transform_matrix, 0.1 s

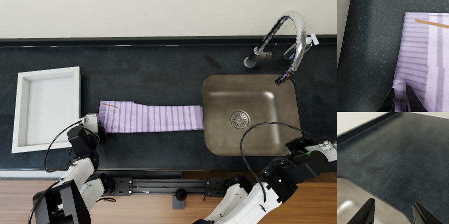R 163 -493 223, 52 -78 -35, -83 -55 -1, 33. L 259 323 22, 71 11 -69, 2 -99 -14, 12. Camera 93 -20 915, 24 3 -97, 1 -100 -3
right matrix: 0.191 -0.834 0.517 0.163 -0.298 -0.552 -0.779 -0.493 0.935 -0.005 -0.355 0.223; gripper: 0.033
left matrix: 0.703 0.019 0.711 0.259 -0.083 -0.990 0.110 0.323 0.706 -0.136 -0.695 0.022; gripper: 0.012

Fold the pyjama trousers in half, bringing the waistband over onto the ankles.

right matrix: 0.192 -0.834 0.518 0.163 -0.298 -0.552 -0.779 -0.493 0.935 -0.005 -0.355 0.223; gripper: 0.034
left matrix: 0.711 0.019 0.703 0.256 -0.083 -0.990 0.111 0.322 0.699 -0.137 -0.702 0.020; gripper: 0.000
